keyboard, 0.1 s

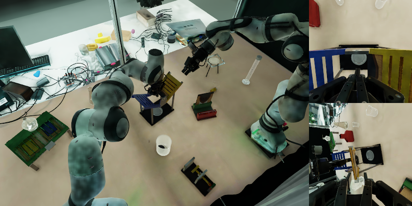R 194 877 906, -67 62 -42, 57 78 25, 34. L 12 964 789, 4 100 3, 77 -5 64, 0. Camera 1154, 0 80 60, 100 0 0

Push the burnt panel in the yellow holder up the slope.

R> a2 w1 q1 j1 x1 L> x1
